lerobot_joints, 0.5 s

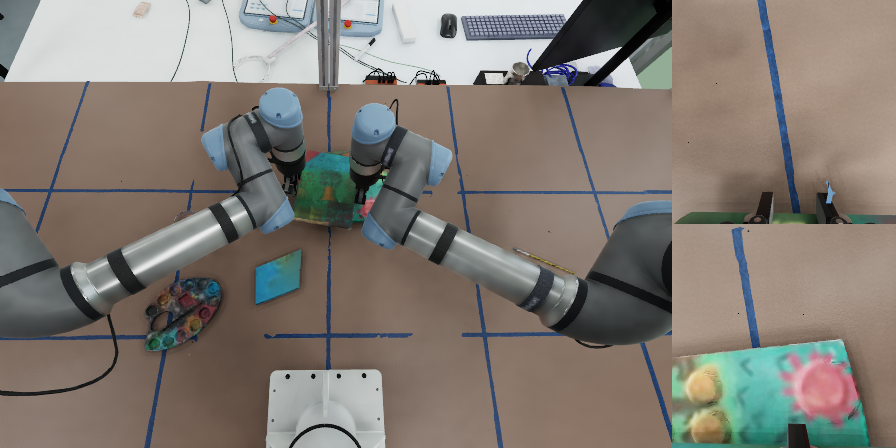R joints 39 -39 67 -81 115 161, 563 -93 51, 0 -1 -100, -98 19 0, 0. L joints -41 -147 -59 -102 -116 -140, 595 89 49, 0 2 -100, 98 -18 0, 43. Camera 194 -4 829, 34 -2 -94, -1 -100 2
{"right_j1.pos": 38.6, "right_j2.pos": -38.6, "right_j3.pos": 67.3, "right_j4.pos": -81.0, "right_j5.pos": 114.8, "right_j6.pos": 161.4, "right_grip.pos": 0, "left_j1.pos": -40.6, "left_j2.pos": -146.8, "left_j3.pos": -59.4, "left_j4.pos": -102.5, "left_j5.pos": -116.4, "left_j6.pos": -139.9, "left_grip.pos": 49}

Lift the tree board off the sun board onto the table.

{"right_j1.pos": 37.3, "right_j2.pos": -35.0, "right_j3.pos": 64.4, "right_j4.pos": -80.3, "right_j5.pos": 114.5, "right_j6.pos": 157.9, "right_grip.pos": 0, "left_j1.pos": -40.6, "left_j2.pos": -141.6, "left_j3.pos": -66.5, "left_j4.pos": -101.5, "left_j5.pos": -117.0, "left_j6.pos": -144.5, "left_grip.pos": 50}
